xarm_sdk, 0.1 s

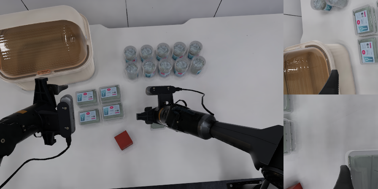R 286 -42 87, 32 15 -94, 2 -99 -16, 55. L 288 218 278, 56 -31 -77, -79 6 -60, 77. Camera 85 28 845, 34 -3 -94, -9 -100 0
right.set_servo_cartesian([286.1, -42.4, 86.7, -170.5, -18.4, -1.9])
right.set_gripper_position(474)
left.set_servo_cartesian([287.5, 218.3, 278.3, -141.8, -12.5, -104.0])
left.set_gripper_position(660)

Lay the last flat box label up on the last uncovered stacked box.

right.set_servo_cartesian([280.0, -37.6, 108.9, -163.7, -11.7, -12.6])
right.set_gripper_position(423)
left.set_servo_cartesian([275.0, 177.1, 288.3, -145.9, -23.0, -106.7])
left.set_gripper_position(669)
